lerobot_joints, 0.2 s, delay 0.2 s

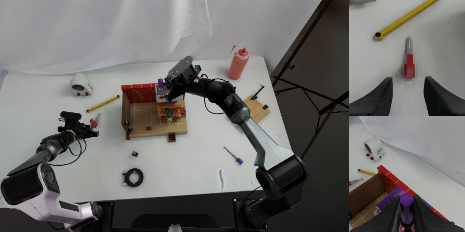R joints 29 101 -91 34 33 -40, 429 0 318, 57 64 -51, 74 -67 -1, 13. L joints 23 98 -39 96 -20 -70, 359 372 76, 62 -10 -78, -17 -99 0, 34. Camera -7 -10 940, 42 0 -91, -3 -100 -1
{"right_j1.pos": 29.2, "right_j2.pos": 100.6, "right_j3.pos": -90.7, "right_j4.pos": 34.4, "right_j5.pos": 33.3, "right_j6.pos": -40.3, "right_grip.pos": 13, "left_j1.pos": 23.5, "left_j2.pos": 97.8, "left_j3.pos": -39.2, "left_j4.pos": 96.0, "left_j5.pos": -20.4, "left_j6.pos": -70.2, "left_grip.pos": 34}

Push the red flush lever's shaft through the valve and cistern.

{"right_j1.pos": 29.7, "right_j2.pos": 100.1, "right_j3.pos": -84.4, "right_j4.pos": 40.2, "right_j5.pos": 27.1, "right_j6.pos": -47.2, "right_grip.pos": 0, "left_j1.pos": 23.5, "left_j2.pos": 97.8, "left_j3.pos": -39.2, "left_j4.pos": 96.0, "left_j5.pos": -20.4, "left_j6.pos": -70.2, "left_grip.pos": 34}
